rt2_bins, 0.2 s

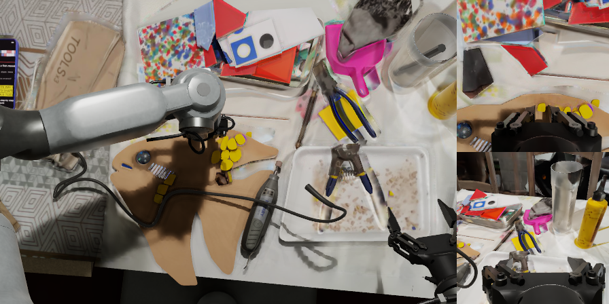R 284 -337 199, 76 20 -61, 25 -97 -1, 89. L 409 54 22, 1 0 -100, 13 -99 0, 23. Camera 169 -16 1230, 17 2 -99, 10 -100 0

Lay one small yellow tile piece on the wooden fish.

0 128 128 128 128 128 128 0 128 128 130 128 128 128 184
